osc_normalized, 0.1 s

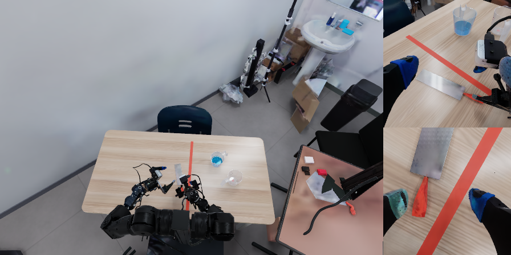R 278 24 40, 54 26 -80, 50 -86 6, 67. L 288 110 204, 61 -75 -26, -77 -63 1, 90. Camera -118 -34 1354, 54 3 -84, 6 -100 1

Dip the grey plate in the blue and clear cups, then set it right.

[0.037, 0.048, 0.000, 0.022, -0.007, -0.074, -0.51, 0.002, 0.004, -0.002, -0.001, -0.004, 0.003, -1.00]
